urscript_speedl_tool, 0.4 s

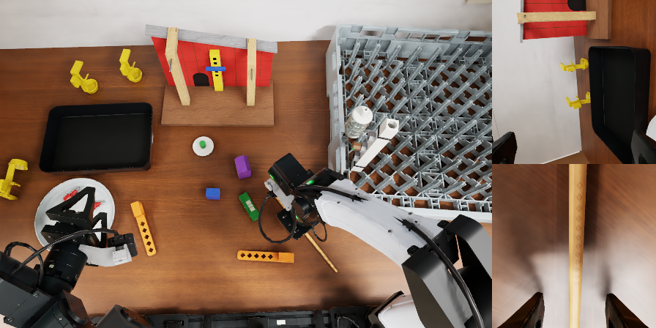R 123 777 158, 0 100 1, 80 0 60, 40. L -271 583 146, 12 36 92, -4 93 -36, 75. Camera 792, 0 93 36, 100 0 0

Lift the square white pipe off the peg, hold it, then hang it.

speedl(in_tool([0.000, 0.001, -0.069, 0.00, 0.01, 0.01]), a=5) # right
rq_move(144) # right
speedl(in_tool([-0.001, 0.000, 0.000, 0.00, 0.00, -0.01]), a=5) # left
rq_move(52) # left
